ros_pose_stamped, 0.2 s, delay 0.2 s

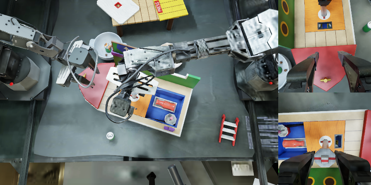R -93 31 143, -2 -2 -100, 35 94 -2, 38. L -49 168 145, -21 -62 -76, -95 32 0, 35. Camera -313 20 825, 30 -1 -95, 0 -100 1
right_pose: {position: {x: -0.0933, y: 0.0312, z: 0.1434}, orientation: {x: -0.176, y: -0.984, z: 0.010, w: 0.007}}
right_gripper: {position: 0.0376}
left_pose: {position: {x: -0.0491, y: 0.1678, z: 0.1452}, orientation: {x: 0.549, y: -0.760, z: 0.204, w: 0.283}}
left_gripper: {position: 0.0354}

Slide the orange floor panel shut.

right_pose: {position: {x: -0.0926, y: 0.0316, z: 0.1343}, orientation: {x: -0.176, y: -0.984, z: 0.012, w: 0.008}}
right_gripper: {position: 0.0261}
left_pose: {position: {x: -0.0490, y: 0.1679, z: 0.1449}, orientation: {x: 0.548, y: -0.760, z: 0.204, w: 0.283}}
left_gripper: {position: 0.0348}
